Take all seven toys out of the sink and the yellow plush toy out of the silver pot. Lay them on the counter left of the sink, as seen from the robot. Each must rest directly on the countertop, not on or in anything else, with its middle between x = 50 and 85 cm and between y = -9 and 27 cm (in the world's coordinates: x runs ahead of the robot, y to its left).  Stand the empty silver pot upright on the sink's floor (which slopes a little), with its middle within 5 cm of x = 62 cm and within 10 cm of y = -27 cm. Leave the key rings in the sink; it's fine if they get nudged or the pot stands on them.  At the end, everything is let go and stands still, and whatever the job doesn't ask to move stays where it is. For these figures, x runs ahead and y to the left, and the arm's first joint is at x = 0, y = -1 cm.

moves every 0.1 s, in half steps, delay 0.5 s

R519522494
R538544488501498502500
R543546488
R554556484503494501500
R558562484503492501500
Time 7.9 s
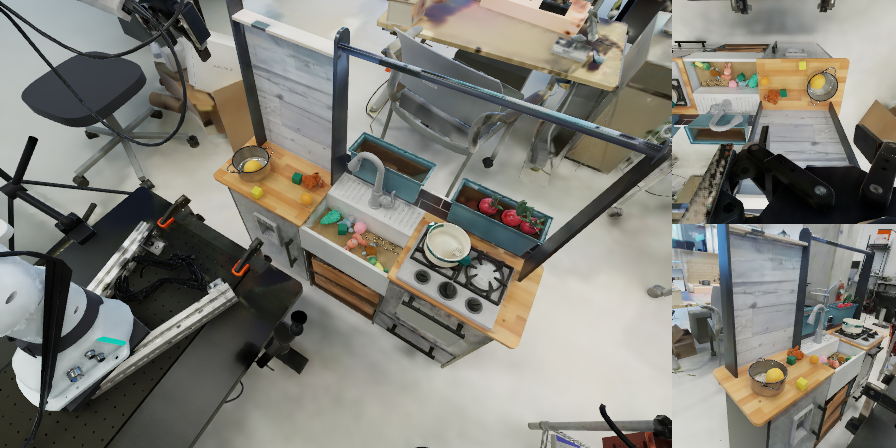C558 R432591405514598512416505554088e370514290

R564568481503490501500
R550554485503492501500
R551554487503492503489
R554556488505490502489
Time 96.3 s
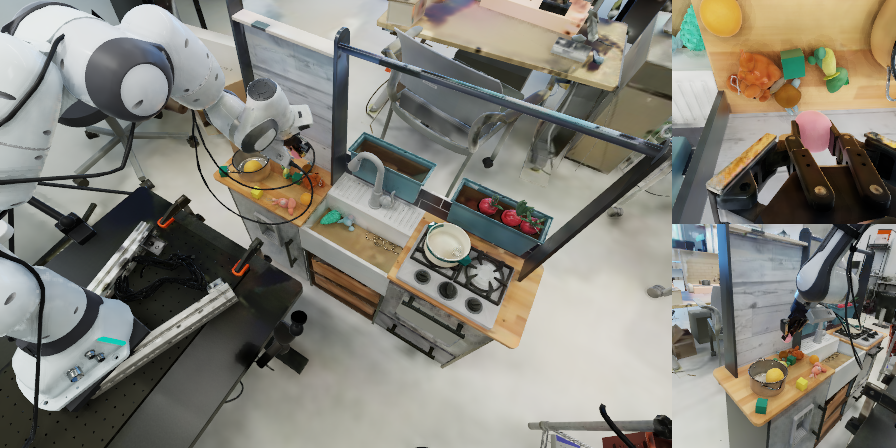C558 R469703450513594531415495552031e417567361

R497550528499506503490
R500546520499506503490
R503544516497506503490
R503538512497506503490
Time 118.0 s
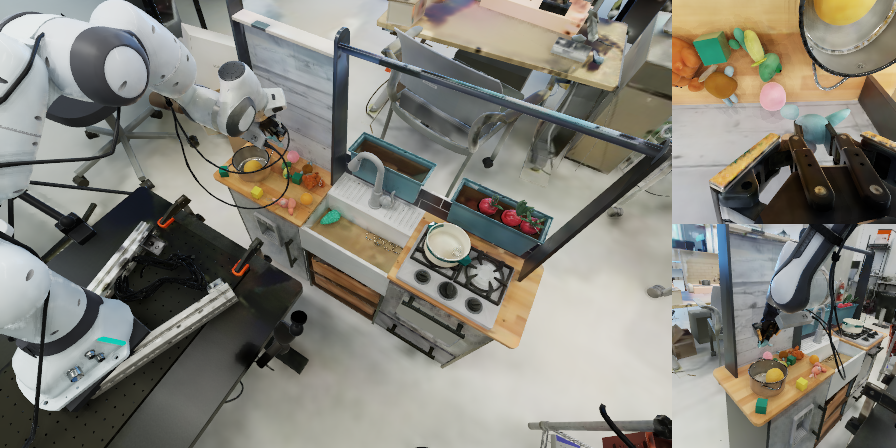C558 R451703468516594531415497553025e404571369

R508558508
R508546509
R508530509
R510522509
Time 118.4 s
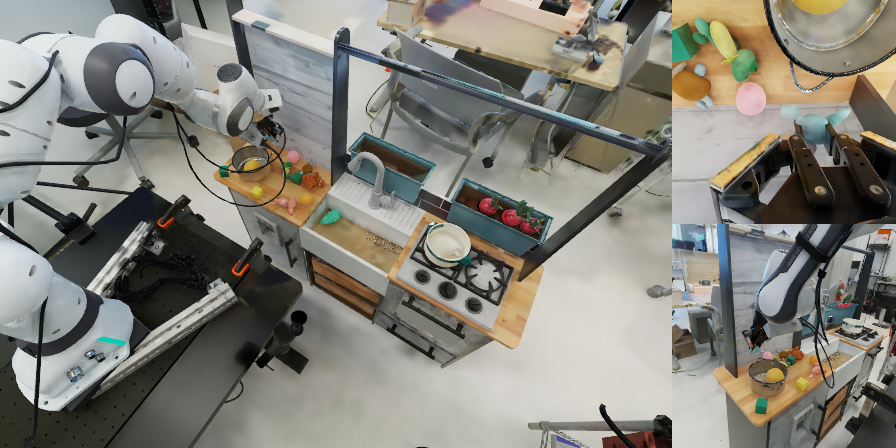C558 R448710473516594530415497553025e401579372

R509518507
R509518507
R510516504
R510518504
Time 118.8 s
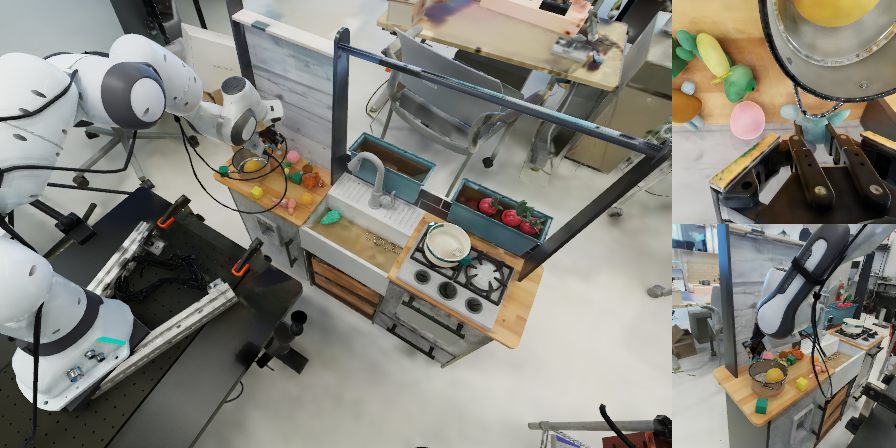C558 R447719473516594529415498553025e402587373

R510518502
R508514503
R508510503
R508504503
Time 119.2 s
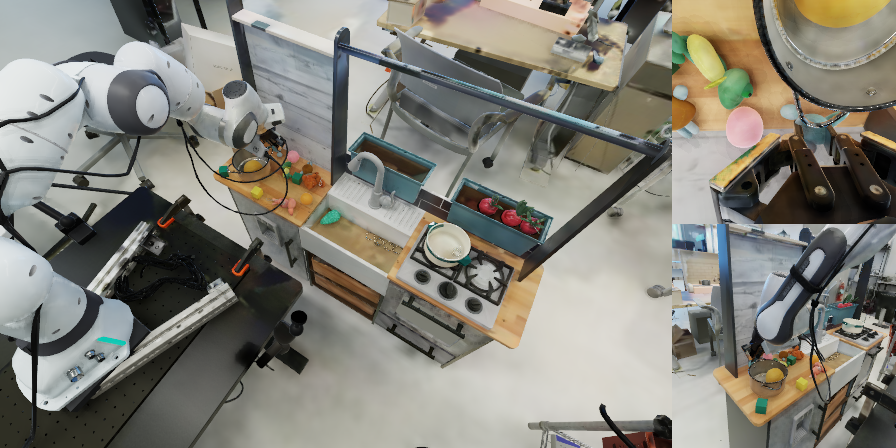C558 R447722474516594530415498553025e402591374

R508500503502504499533
R508498503500504500533
R507498501500502500533
R505500502500502500524
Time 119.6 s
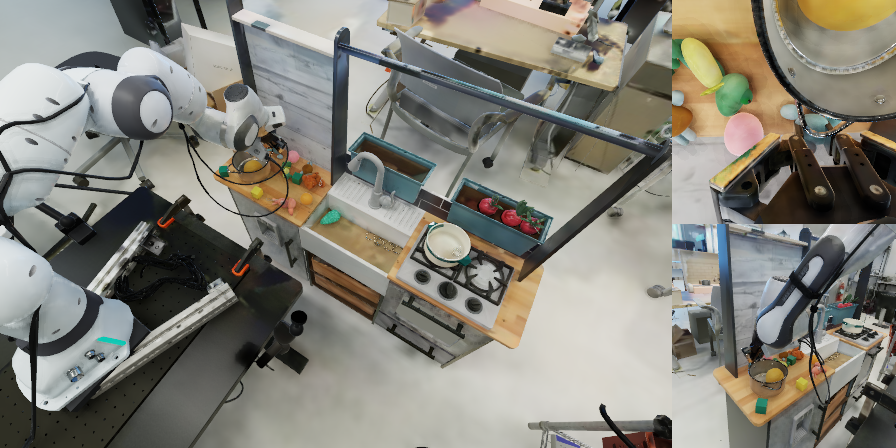C558 R448725474517594530415498553025e402593374

R501500502500500500514
R498502501500498500505
hold
hold
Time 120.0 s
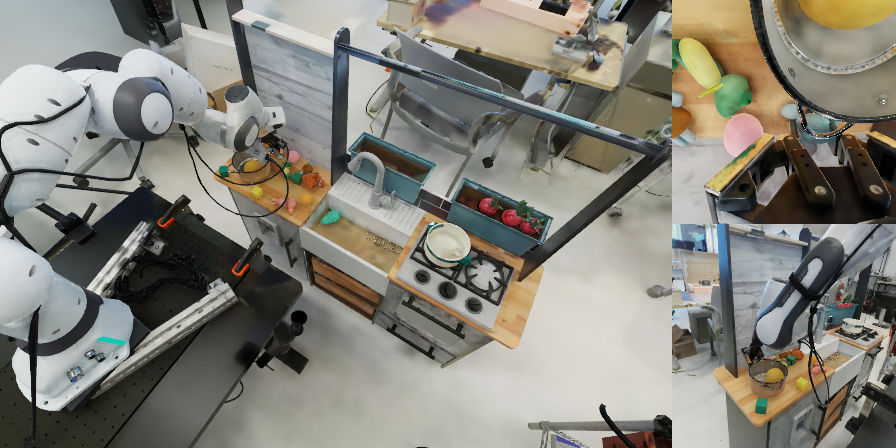C558 R448725474517594530416498554044e402594374

hold
hold
hold
hold
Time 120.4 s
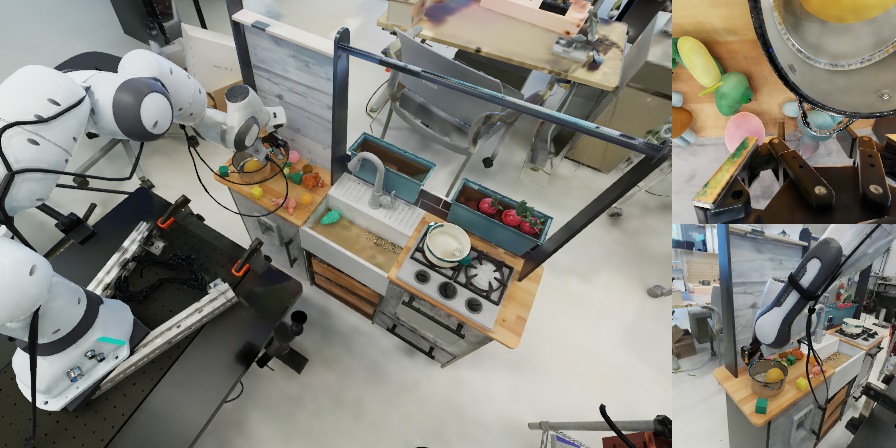C558 R449725474517594530417497555058e401594374

hold
hold
hold
hold
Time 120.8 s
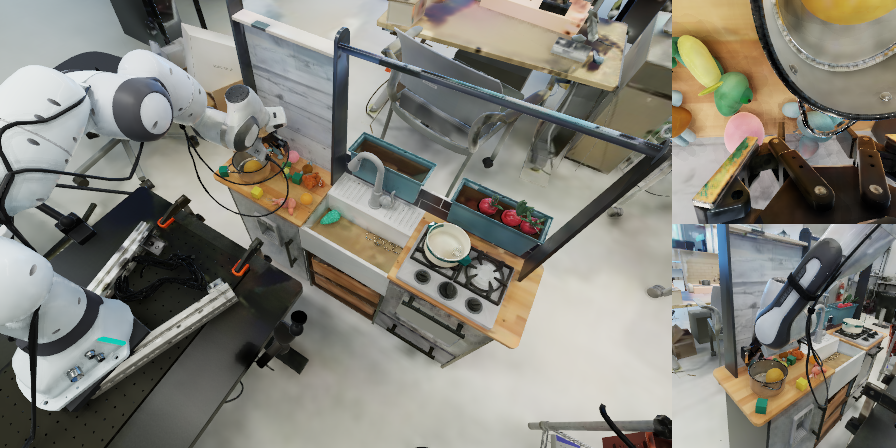C558 R449725474517594530416498554058e401594374

hold
R498468490
R494438481
R497400458496500502500
R497370432494500502500
R506378408492500506500
R515400392490500507500
R519424381489500509500
R502452403491500508500
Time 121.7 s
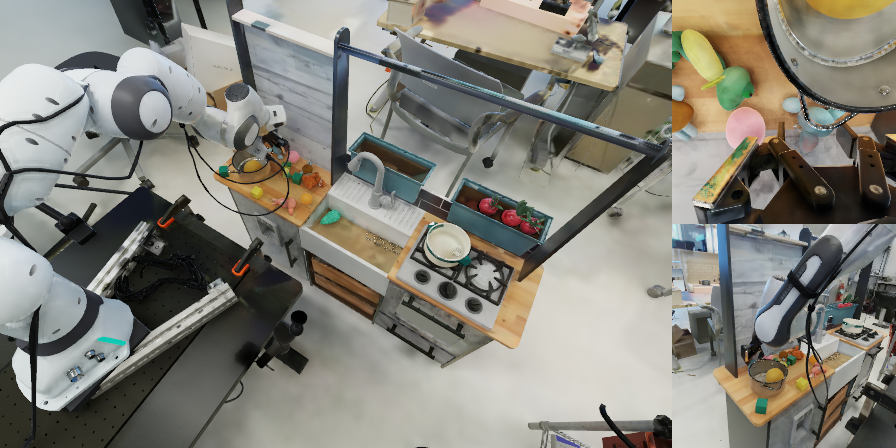C558 R449722474517594531416498554058e402592373

R504468407491498508500
R507476410489498509500
R516478406489498511500
R511478424491498508500
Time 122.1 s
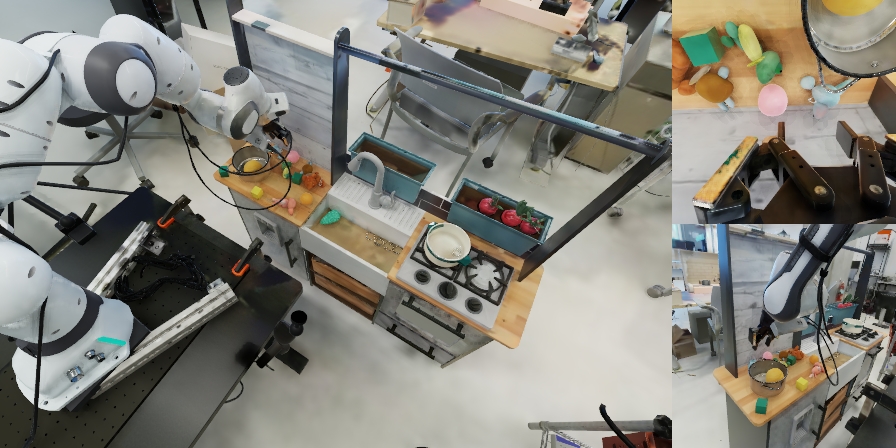C558 R455706465517594528416499555058e404575370

R517478423491498508500
R518480420491496508500
R524482414491496510500
R515482428492496508500
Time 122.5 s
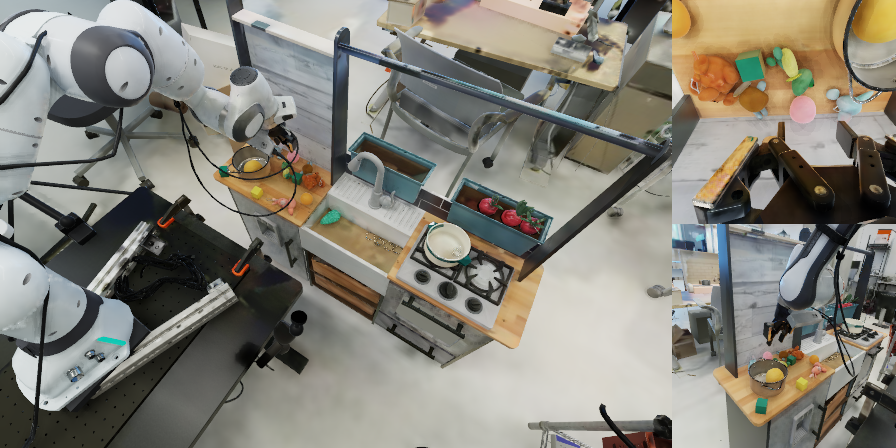C558 R460704456515596525417499555058e408568366

R520482429495496509500
R521482428496496510500
R527482421495496513500
R517482434496496510500
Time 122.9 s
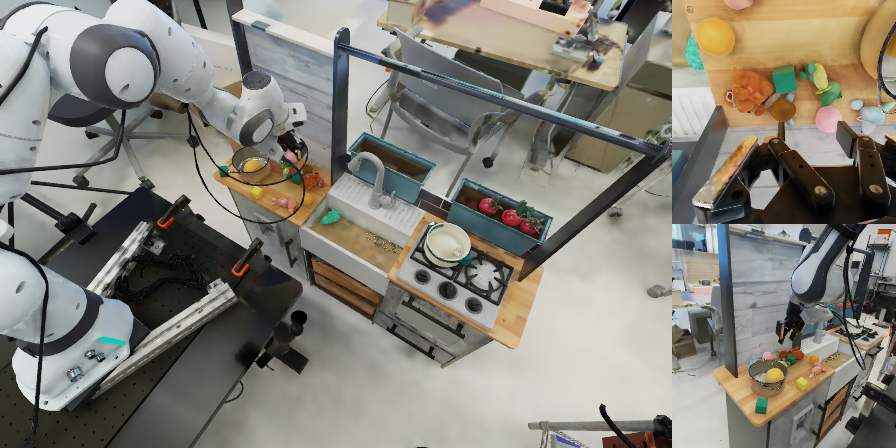C558 R467704446513597521417499556058e413564362

R524482433501496513500
R525482435504494514500
R530482428505494517500
R521482441504496514500
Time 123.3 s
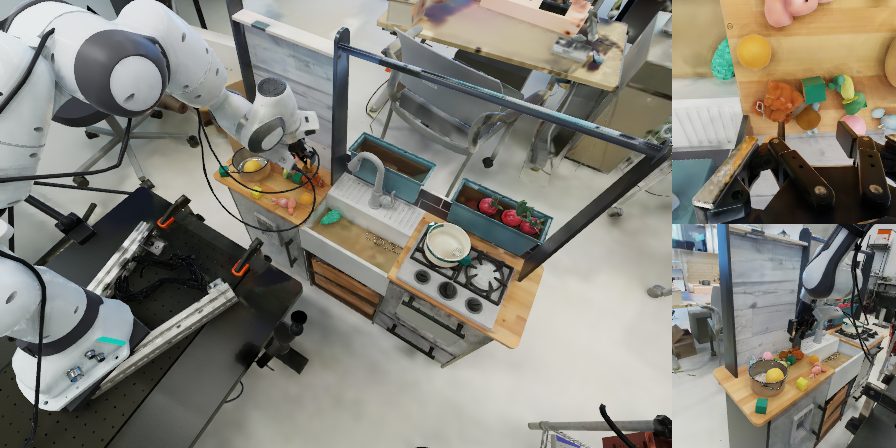C558 R474704437509598519417497555058e419563358

R525482441506496515500
R525486446509496516500
R532488443510496519500
R524490455509496516500
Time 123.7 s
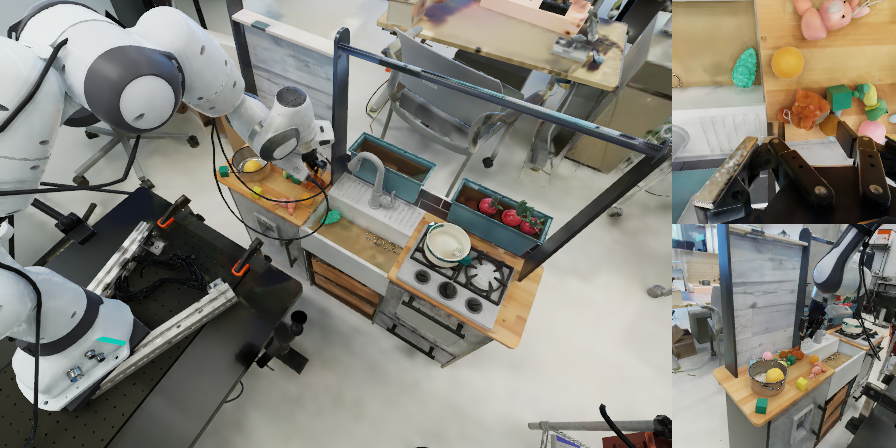C558 R482704428504598520416492554058e427562351

R530504459511496515500
R533520466511496515500
R540536467512496517500
R531532480510498513500
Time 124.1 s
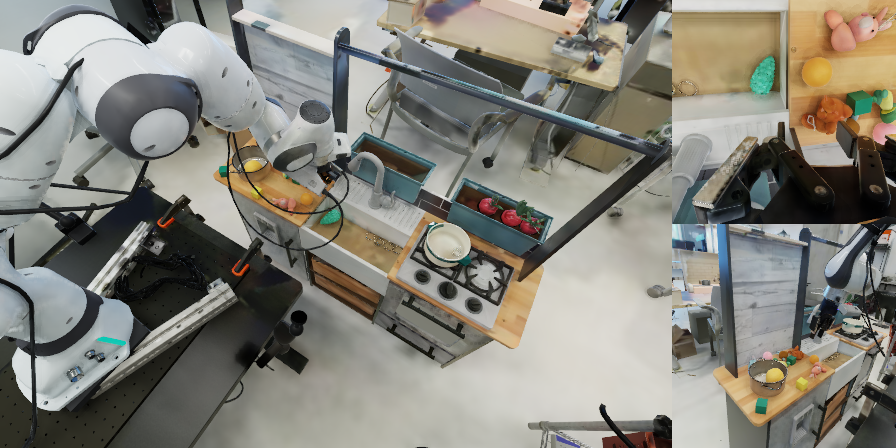C558 R490704417496597524417484553058e436562341

R529550492510498513500
R523562503510498513500
R521568508510498513500
R520564511509498511500
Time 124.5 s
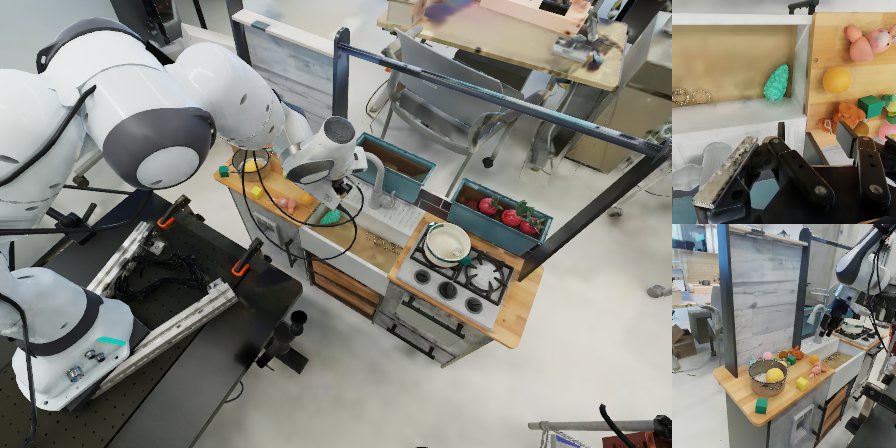C558 R496704409490596527417477551058e442563333

R514558513508498508500
R510548518507498506500
R504538520506498504500
R500530522
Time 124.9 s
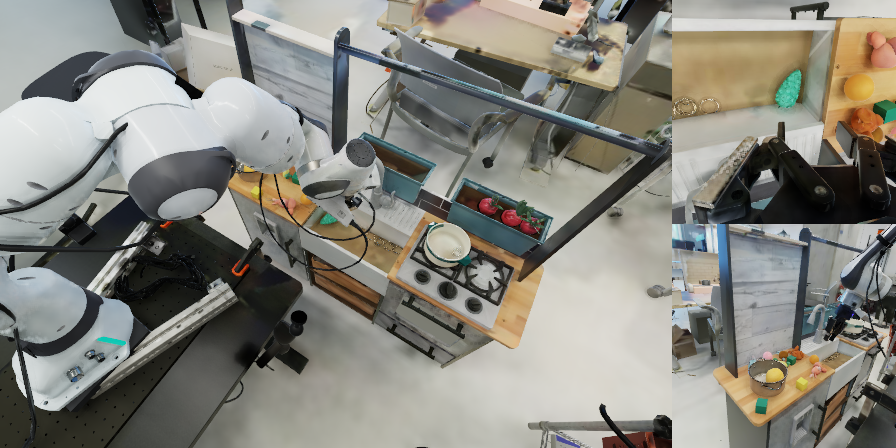C558 R502711405484594531419470550058e447571328

R500524520
R498520516
R499518513
R497518514
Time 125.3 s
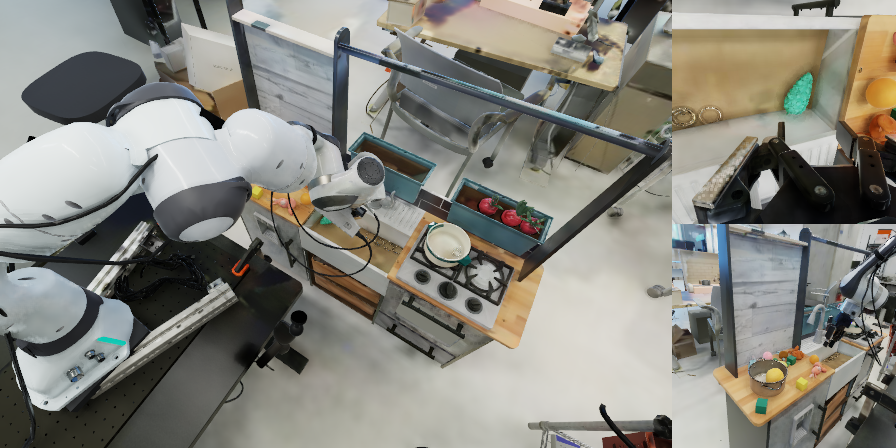C558 R504720404481592533420466549058e450581327

R497518514
R496514515
R495508513
R495504513
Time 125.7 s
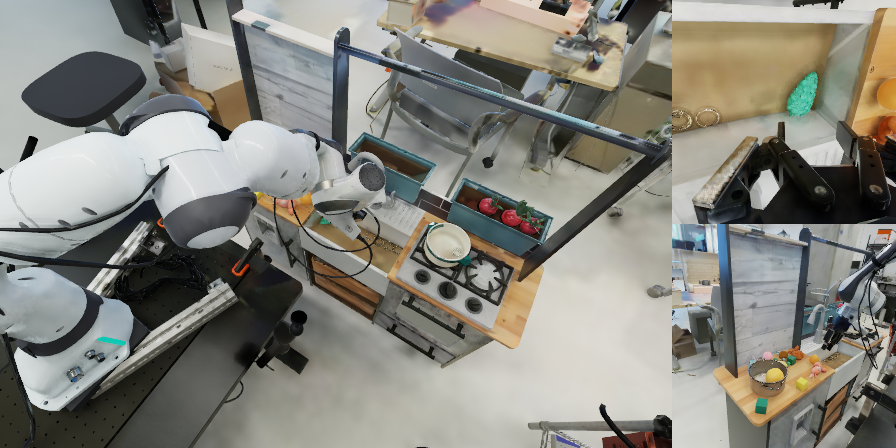C558 R505724405480592535420465548058e451586328

R494500511
R492498512
R491498510
R493500509
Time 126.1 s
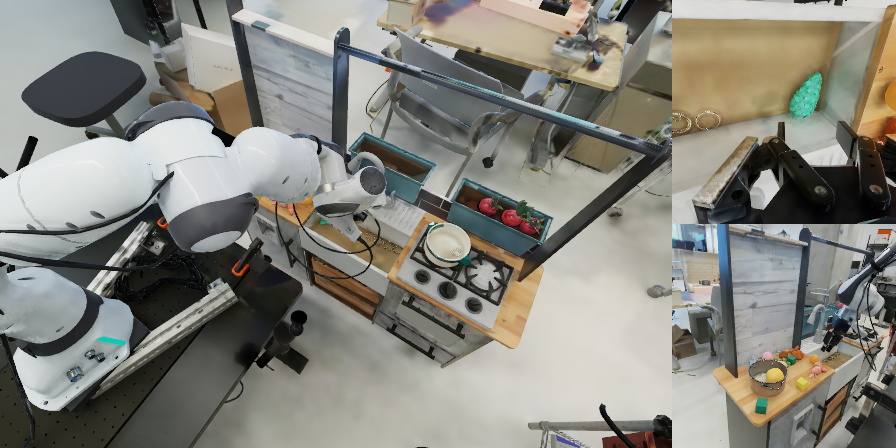C558 R506727405480591535420464548058e451589328

R495500504
hold
hold
R501502497
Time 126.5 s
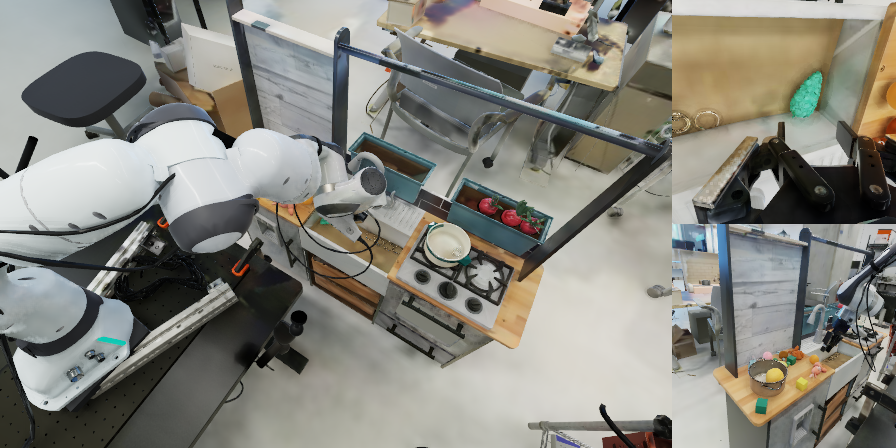C558 R505727406480591535420464548058e451589328

R501502497
R501502497
hold
hold
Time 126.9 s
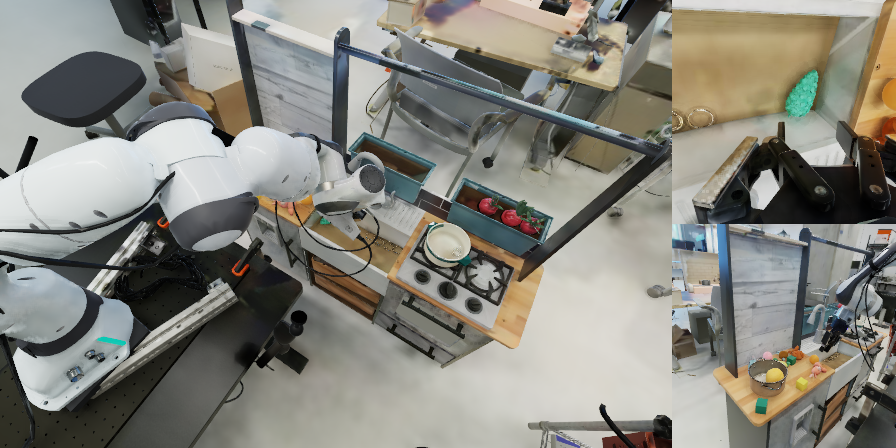C558 R505727407479591535420464547058e451589329

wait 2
R495524509499502503500
R490550517499500503500
R484576529501498502500
R482592538
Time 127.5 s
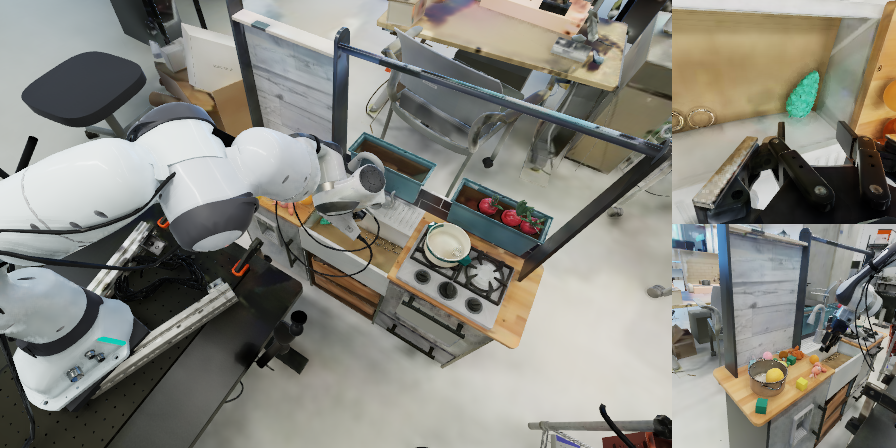C558 R505727407479591535419464547058e451590329

R487578536500498500500
R491570534
R496560532
R501552528
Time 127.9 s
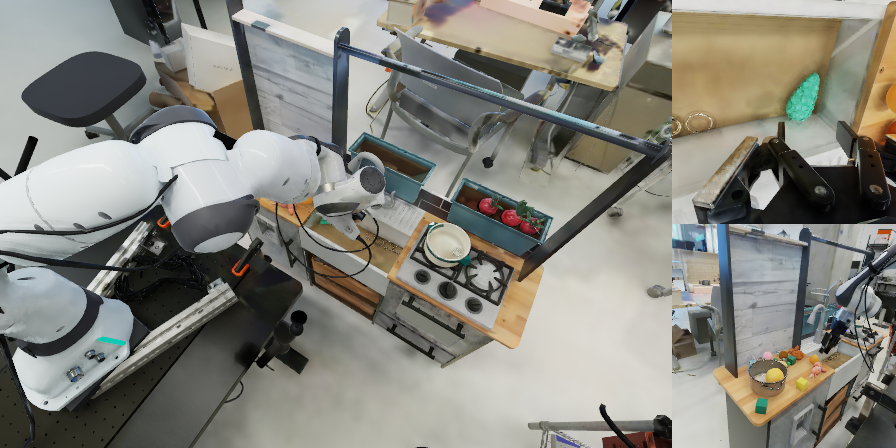C558 R503731408478591534420463547058e450594330

R501546523
R502538521
R503532516
R509522511496500491500
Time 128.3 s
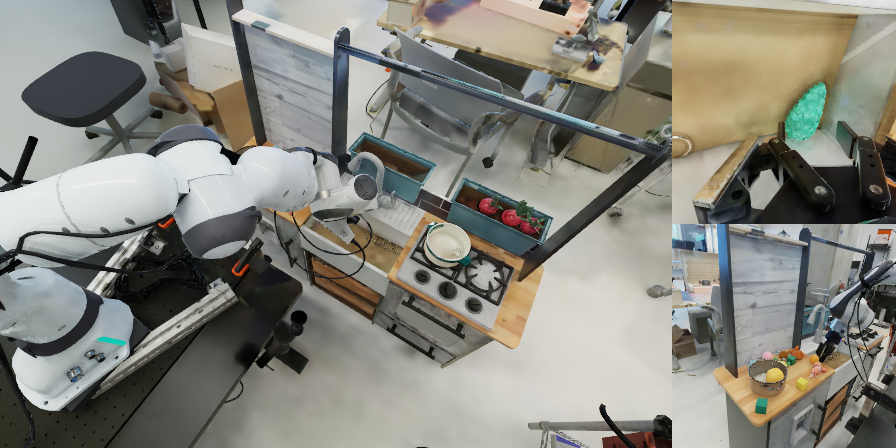C558 R499743412476591534420462546058e448605333

R515516504490500482500
R515510504490502482500
R512506503492502486500
R519502498496500486500
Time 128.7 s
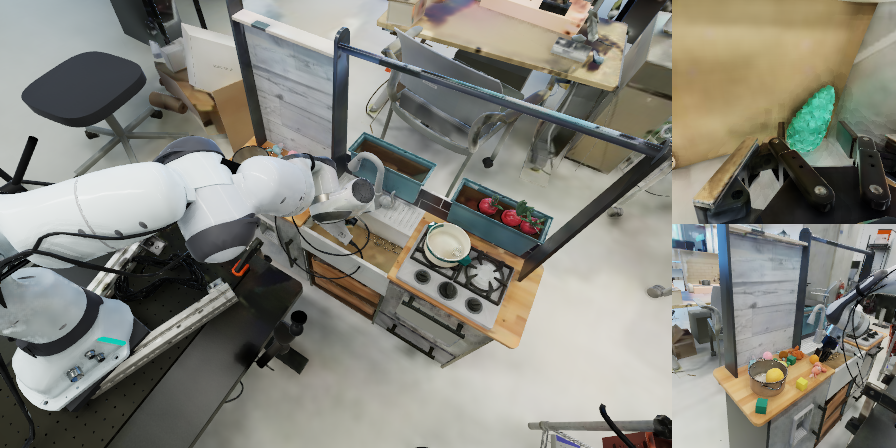C558 R499748414476591535420462546058e446611334

R528500488500498485500
R526500489501498487500
R525504487498496479500
R524508485493496475500
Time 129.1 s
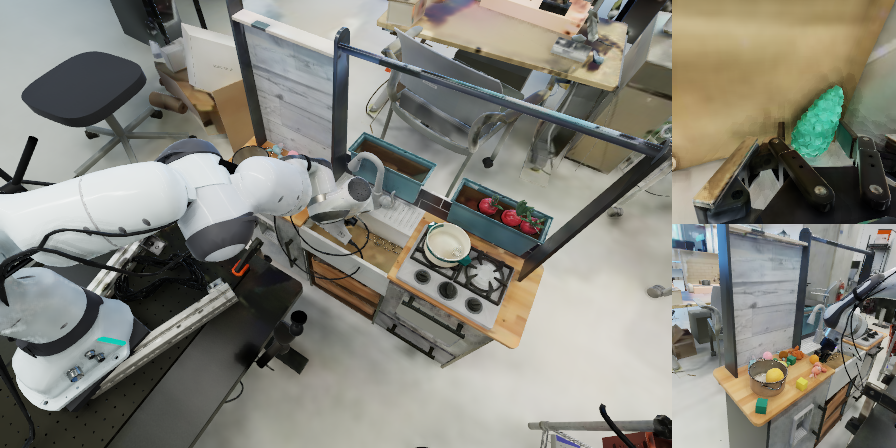C558 R499751415480593532418466547058e445614336

R517508488494496476500
R513506490492496475500
R513504490492496475500e483480536
R516502487489498474500
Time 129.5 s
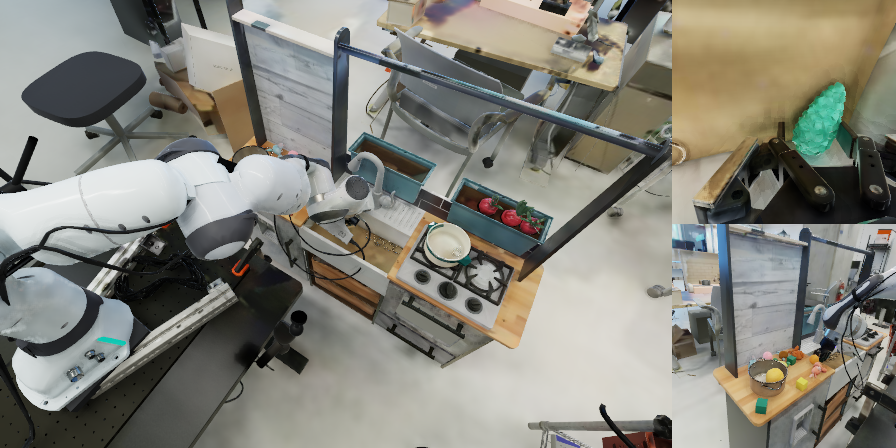C558 R503751414486594532417471548058e444614337

R506500489487500475505
R498496490488502477505
R495494489491504484500
R496490486494504492500
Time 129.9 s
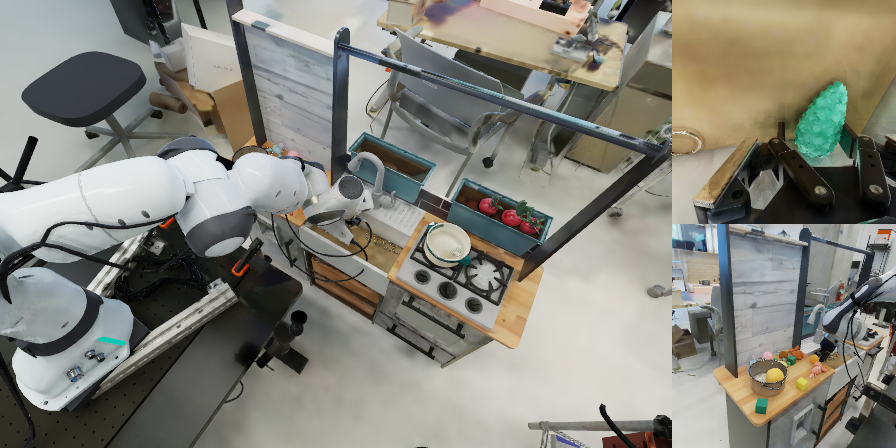C558 R506753414494595530414480547058e443614339

R497490484497504497500
R498490481
R498490481
R499490483
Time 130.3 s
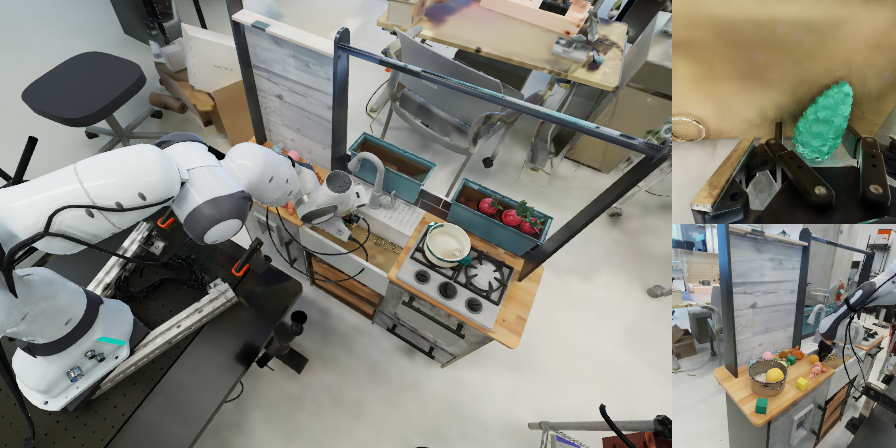C558 R507754415506597524411494546063e440614344

R496490486
R492494491
R490498496
R492500497
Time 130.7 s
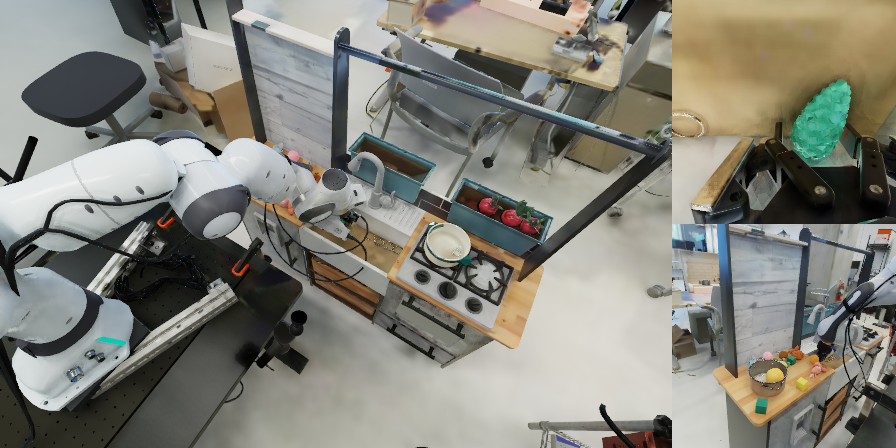C558 R507754414507597524411495546063e439613345

R495502498
hold
hold
R503502503
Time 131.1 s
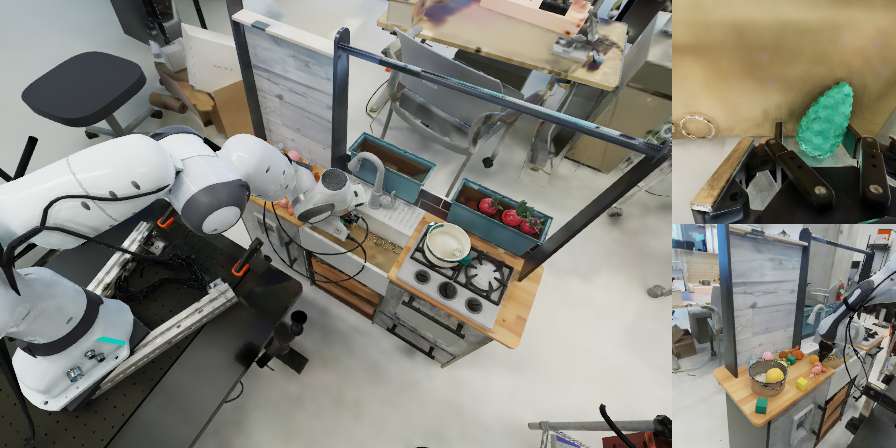C558 R507753413508597523413496548063e439611346

R503502503
R503502503
R503502503
R503502503
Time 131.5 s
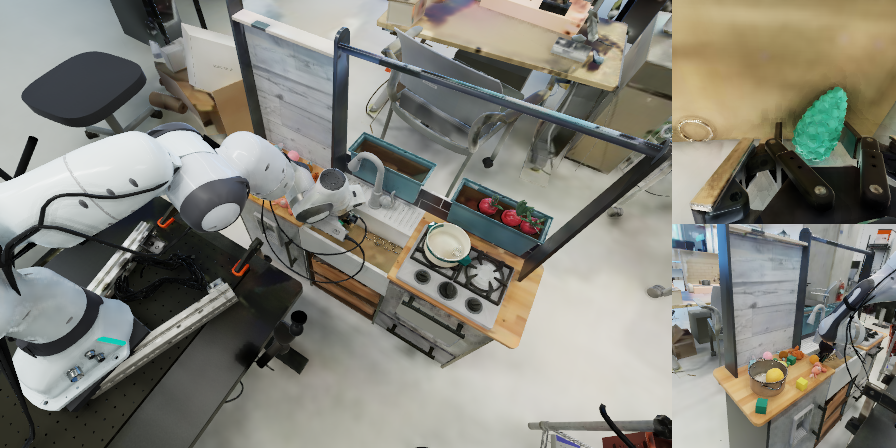C558 R506753412508597522412496548063e439610346

R503502503
R503502503
R501502506504496500500
R499502509509490501500
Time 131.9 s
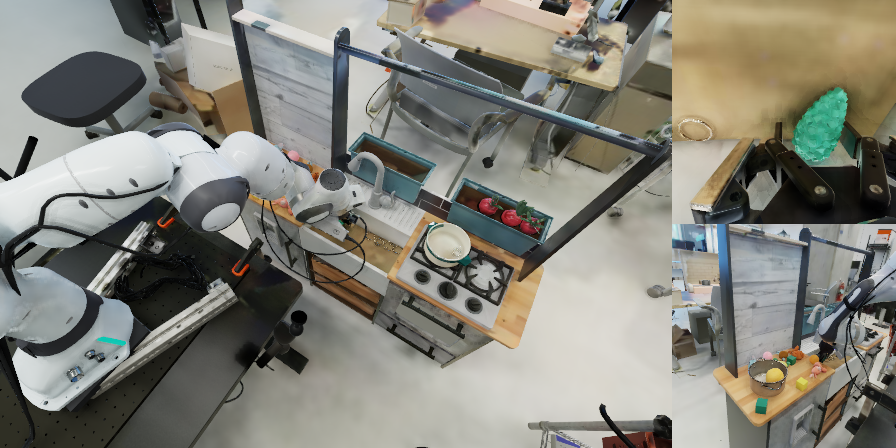C558 R506753412508597522412496547063e439610346

R498502510507492501500
R499504507507494501500
R498506505504498500460
R496506506503498501460
R496506506503500501460
R496506506503500501460
R495506504503500501460
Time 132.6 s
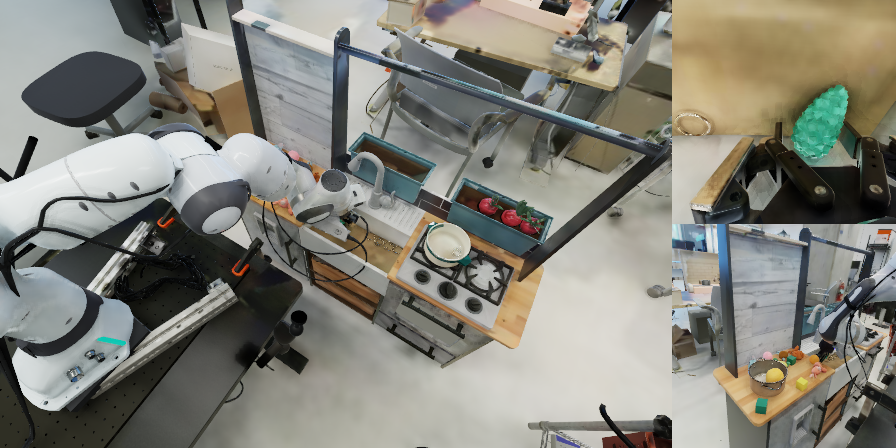C558 R506752413507597524410495544063e440610345

R499506503502500499460
R499506503502500499460
R499506503
R499506503
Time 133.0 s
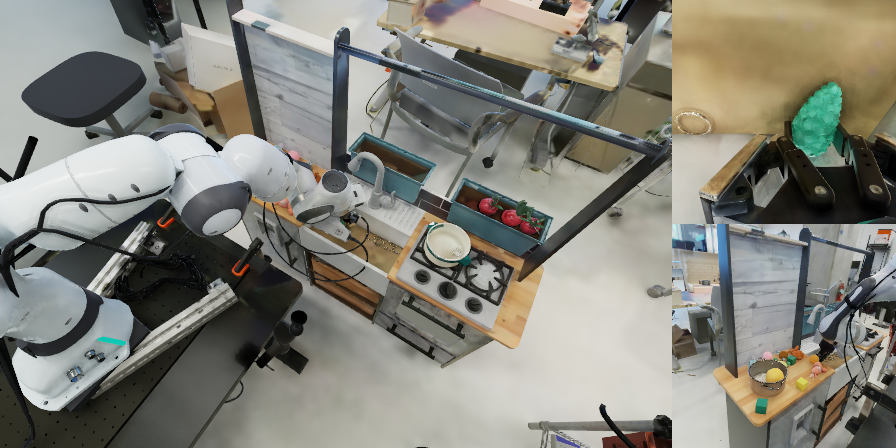C558 R506752413506597525410495544045e440610344

R499506503
R499506503
R497486497
R492466492
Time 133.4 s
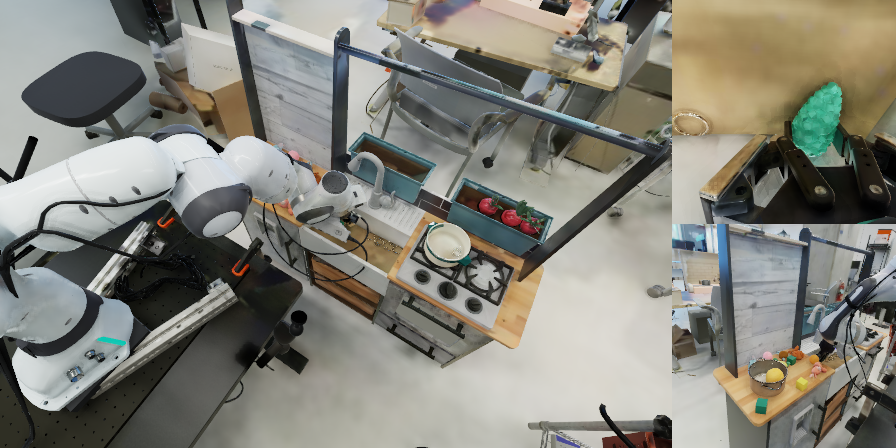C558 R506752413506596526410494544045e441610344

R487430484
R480396474
R474364465
R468344455495498504490
R463342448493498505490
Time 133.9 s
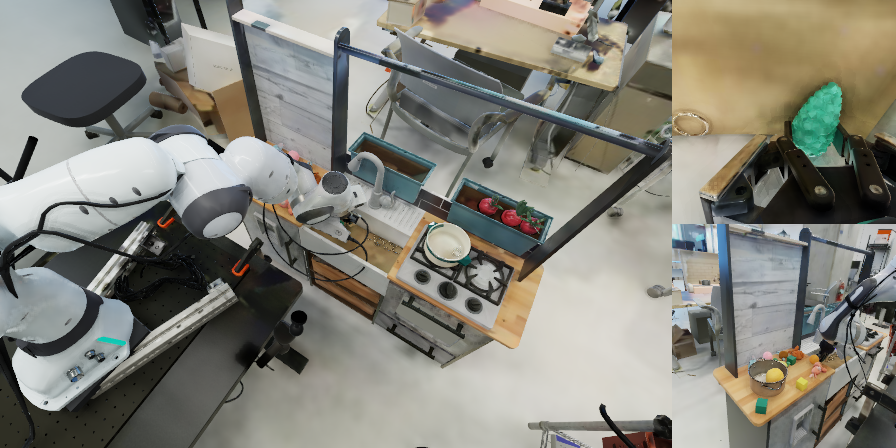C558 R506752413506596527410494544045e441608344

R456350443493498505490
R457392445493498505490
R459430450493500505490
R467460458495500504490
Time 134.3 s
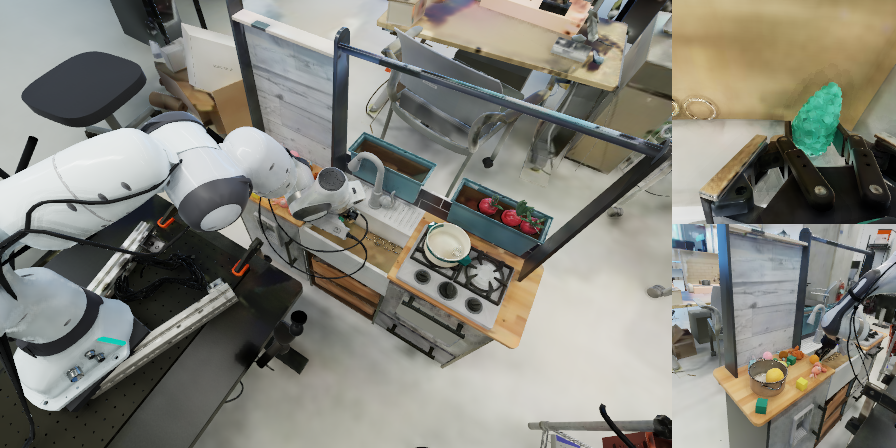C558 R506741413509595529410495544045e443598342

R474476465
R481480471
R485480474
R486480478
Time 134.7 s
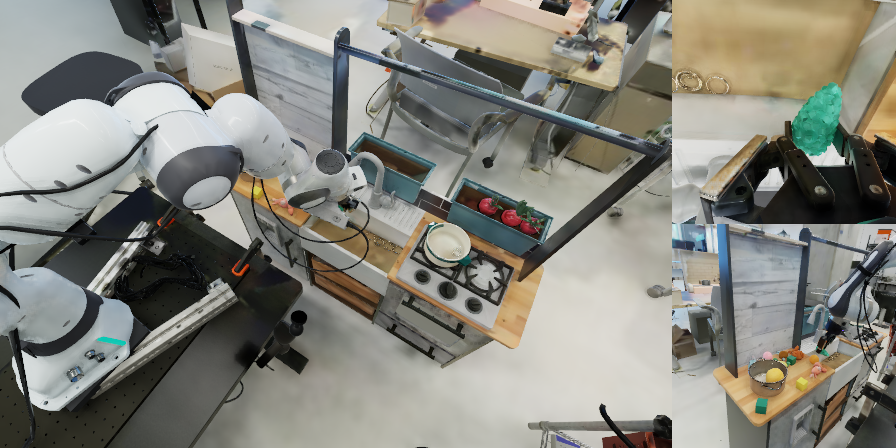C558 R505726411508596528410495543045e444583341

R486484482
R488492488
R491500493
R495504498
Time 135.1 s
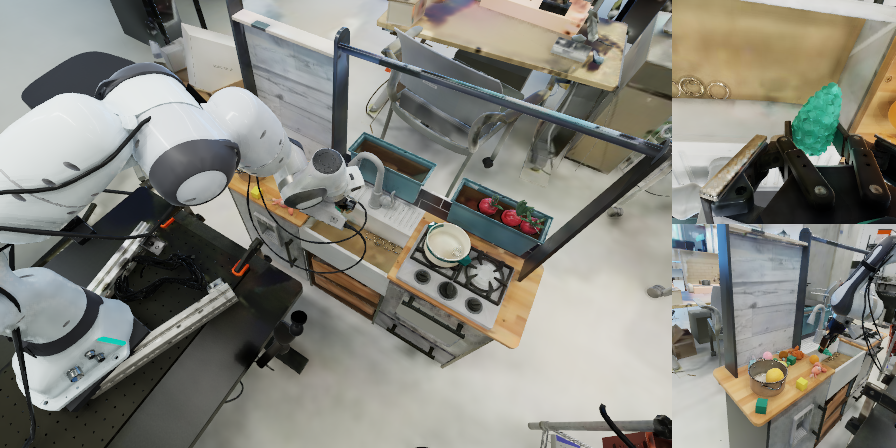C558 R502724408507596528410494543045e443579339

R500506500
R503506503
R504504505
R504504505
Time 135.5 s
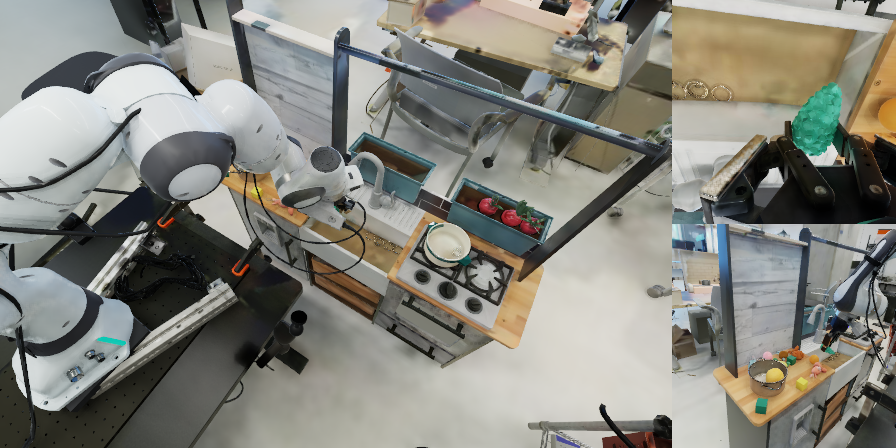C558 R501721406506596527410494543045e443575339

R504504505
R504504505
R504504505
R504504505
R505504502
R505506502
R504506500
R503506501
R500506500
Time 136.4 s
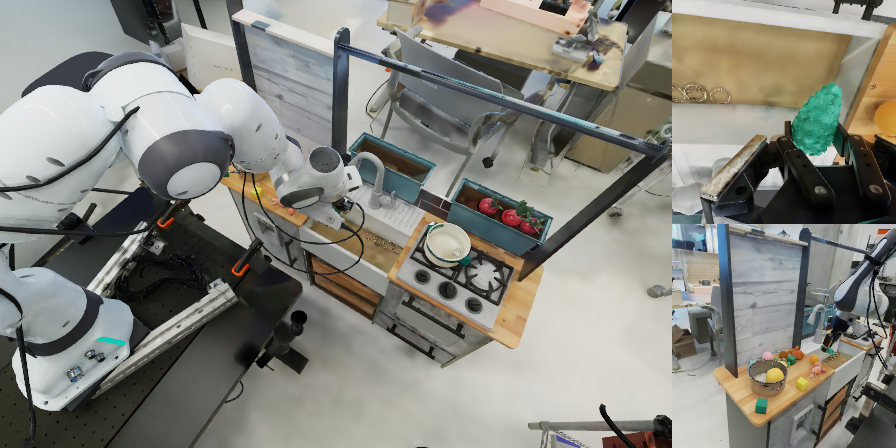C558 R500722405506596527410494543045e443574339

hold
hold
hold
hold
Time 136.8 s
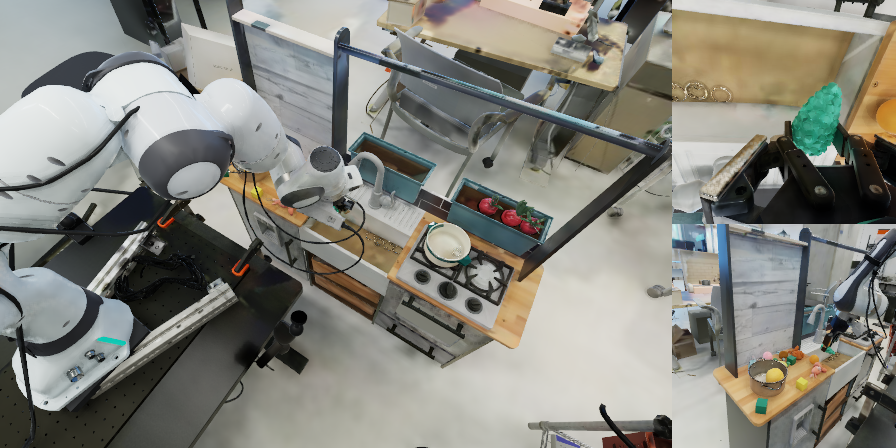C558 R501722406506596527410494543045e443575339

hold
R494468501498502501490
R487440501
R463408516494508501490
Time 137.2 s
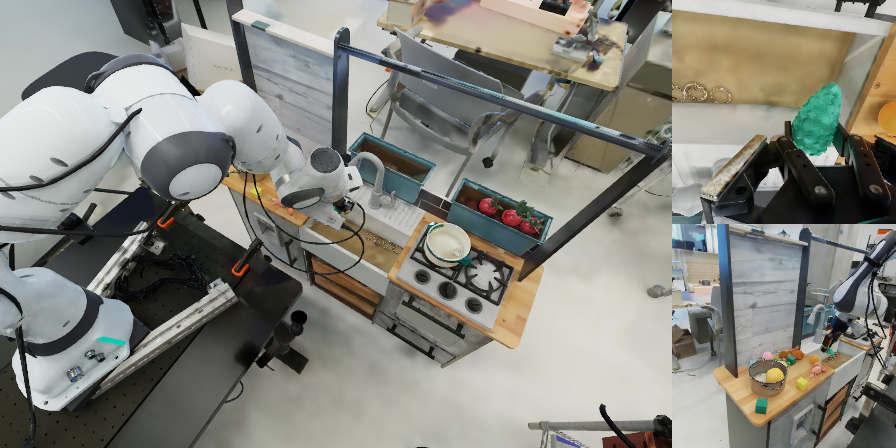C558 R501722406506596527410494543045e442575339

R437384525490514502490
R410402530486518504490
R396428531485520506490
R394456526485520506490
R399478519486522504490
R405488517486522504490
R408490518486522504490
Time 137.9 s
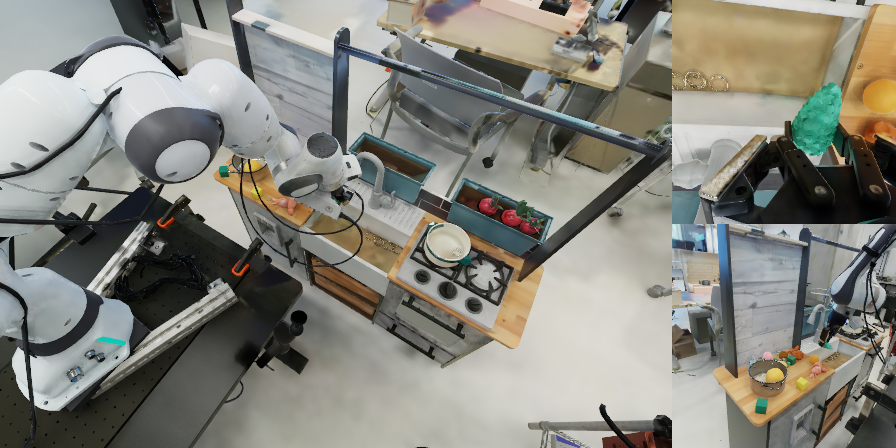C558 R497712412507597524411495546045e436568344

R411498521488522503490
R414506522488522503490
R419512519490522502490
R437538510490520502490
